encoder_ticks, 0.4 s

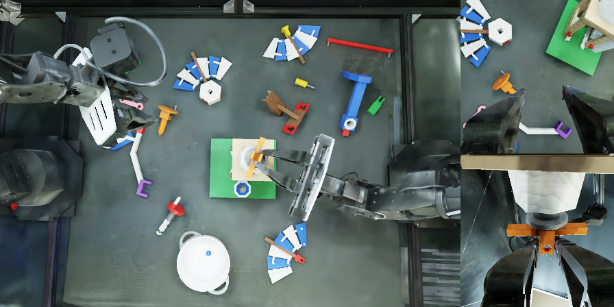R joints 8 -2 58 -146 62 -18, 39 -49 204, 34 94 0, -94 34 0, 14. L joints 30 -23 32 -17 52 7, 122 155 209, 4 -54 -84, -87 -43 23, 38. Camera 2 -4 694, 9 2 -100, 1 -100 -2
2144,2030,2710,389,2750,1847,14,2392,1783,2415,1851,2635,2123,38

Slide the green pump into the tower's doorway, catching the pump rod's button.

2144,2030,2710,389,2750,1847,0,2492,1747,2492,1849,2614,2205,47
